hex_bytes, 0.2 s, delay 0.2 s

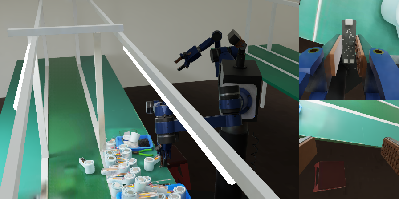R 181 696 2375, -77 63 9, -18 -35 92, 75. L 76 1041 1706, 0 100 -1, -53 1 85, 17. Base. Camera 1104, 0 37 93, 100 0 0

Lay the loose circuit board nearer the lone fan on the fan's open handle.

80080080080080080001A74C98C7A581286661BC9E800800800
